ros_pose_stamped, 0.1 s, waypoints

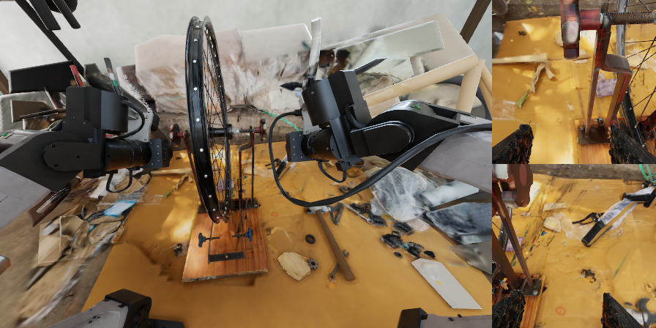R 316 -92 367, 88 16 -45, 18 -98 1, 53. L 287 283 361, 89 9 -46, 8 -100 -3, 53. Camera -85 6 556, 85 9 -52, 8 -100 -4
right_pose: {position: {x: 0.3157, y: -0.0924, z: 0.3670}, orientation: {x: -0.848, y: -0.081, z: -0.521, w: 0.046}}
right_gripper: {position: 0.0526}
left_pose: {position: {x: 0.2866, y: 0.2833, z: 0.3613}, orientation: {x: -0.853, y: -0.028, z: -0.520, w: 0.033}}
left_gripper: {position: 0.0527}

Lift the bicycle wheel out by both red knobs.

right_pose: {position: {x: 0.3351, y: -0.0569, z: 0.3897}, orientation: {x: -0.803, y: -0.053, z: -0.592, w: 0.050}}
right_gripper: {position: 0.0517}
left_pose: {position: {x: 0.2904, y: 0.2835, z: 0.3902}, orientation: {x: -0.798, y: -0.057, z: -0.598, w: 0.046}}
left_gripper: {position: 0.0517}
